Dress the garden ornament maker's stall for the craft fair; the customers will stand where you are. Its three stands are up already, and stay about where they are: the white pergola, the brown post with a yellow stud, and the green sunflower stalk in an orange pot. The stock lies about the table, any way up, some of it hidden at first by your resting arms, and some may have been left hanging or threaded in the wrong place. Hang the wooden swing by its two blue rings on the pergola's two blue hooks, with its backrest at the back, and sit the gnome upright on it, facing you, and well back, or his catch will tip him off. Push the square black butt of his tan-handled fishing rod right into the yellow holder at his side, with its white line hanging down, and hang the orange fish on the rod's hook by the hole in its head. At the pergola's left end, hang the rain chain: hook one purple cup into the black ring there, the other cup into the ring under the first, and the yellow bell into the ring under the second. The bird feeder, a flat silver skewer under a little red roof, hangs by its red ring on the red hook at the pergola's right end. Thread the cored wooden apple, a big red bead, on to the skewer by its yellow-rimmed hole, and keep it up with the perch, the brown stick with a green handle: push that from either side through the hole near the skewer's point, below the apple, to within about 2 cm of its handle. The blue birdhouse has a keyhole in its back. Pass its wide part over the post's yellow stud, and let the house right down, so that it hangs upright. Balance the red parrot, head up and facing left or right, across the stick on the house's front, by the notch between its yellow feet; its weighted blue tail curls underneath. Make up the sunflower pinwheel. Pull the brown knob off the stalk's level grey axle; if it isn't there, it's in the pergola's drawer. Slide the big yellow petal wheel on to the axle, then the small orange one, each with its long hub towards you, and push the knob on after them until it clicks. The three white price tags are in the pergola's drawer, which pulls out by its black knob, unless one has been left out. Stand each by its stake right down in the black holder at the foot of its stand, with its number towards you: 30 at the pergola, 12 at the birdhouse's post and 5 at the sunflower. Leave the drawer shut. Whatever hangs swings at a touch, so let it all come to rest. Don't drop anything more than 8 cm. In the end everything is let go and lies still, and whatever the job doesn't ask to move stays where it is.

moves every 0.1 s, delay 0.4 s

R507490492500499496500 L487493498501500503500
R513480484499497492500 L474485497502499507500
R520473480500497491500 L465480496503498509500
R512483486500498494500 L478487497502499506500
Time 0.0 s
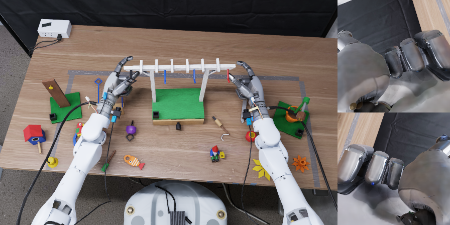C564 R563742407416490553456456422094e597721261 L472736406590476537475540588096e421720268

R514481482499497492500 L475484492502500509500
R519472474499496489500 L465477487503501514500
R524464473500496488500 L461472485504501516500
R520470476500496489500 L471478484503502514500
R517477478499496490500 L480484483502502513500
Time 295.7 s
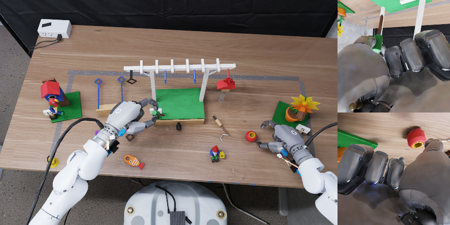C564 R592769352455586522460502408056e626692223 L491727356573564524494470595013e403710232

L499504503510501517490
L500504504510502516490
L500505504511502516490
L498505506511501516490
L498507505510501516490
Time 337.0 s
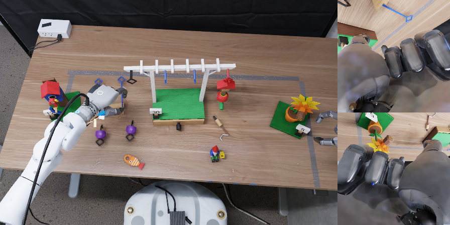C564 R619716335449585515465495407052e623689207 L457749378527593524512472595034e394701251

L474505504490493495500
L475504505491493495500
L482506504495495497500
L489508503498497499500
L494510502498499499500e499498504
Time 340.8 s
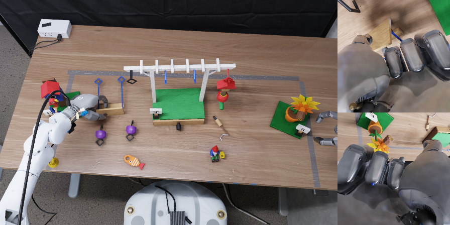C564 R619716335449585515465495407052e623689207 L437774382538593504489500599026e398705258

hold
hold
hold
hold
hold
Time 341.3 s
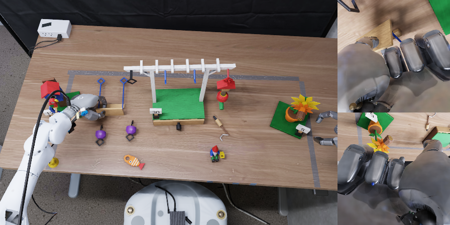C564 R619716335449585515465495407052e623689207 L437774382537593504489500599003e398705258

hold
R493499502497501504473 L501486496
R486499504494502509473 L503472491
R480499505493501511490 L504462491
R487500504496501507500 L502476494
R486500505495501507500 L506485485505502504499
R481499506493502511500 L512487475508504508499
R481499505494501510500 L514488473507505508499
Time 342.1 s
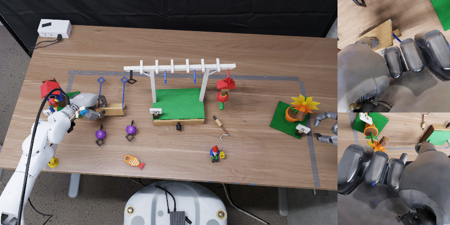C564 R615715336441580511463486408025e624688208 L438766379537593504489500599003e396703254

R483500505494501510500 L514490471506504507499
R483499505493502510500 L514488470506503507499
R483499506493502510500 L518487466507504507499
R487499504496501507500 L512492475504503504499
R487500504496501507500 L511494474504502504499
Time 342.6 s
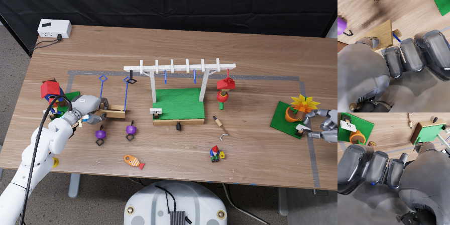C564 R607715339429570506465471411025e626688212 L442758371527595513495488599003e392698243

R485499505494502510500 L511490473506502507499
R482499506493501511500 L519487466507504507499
R488499504496501507500 L513492475504503504499
R489500504496502507500 L512493475504502504499
R485500504494502509500 L512489473506502506499
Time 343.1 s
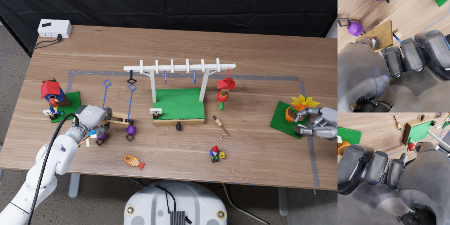C564 R600715341419558502468457416025e627687216 L448753358517596523502476597003e391694231

R482501504493502510500 L519487466507504506499
R488500504496501507500 L512493476504502504499
R486501503495501508500 L514493477505503504499
R482502503493502511500 L517488476509505507499
R483503503493502511500 L520490474507505506499
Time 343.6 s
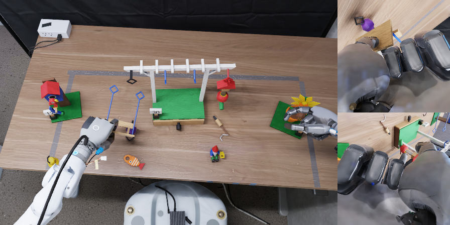C564 R594715343411546499472445421025e628688219 L454747346509594532510467594003e391690220

R480505502492502512500 L521492475508507506499
R477506502490503515500 L524488478512510507499
R473509500489504517500 L527489478512511507499
R473510500489504517500 L526490480512510507499
R472510498489503517500 L526489482512510507499
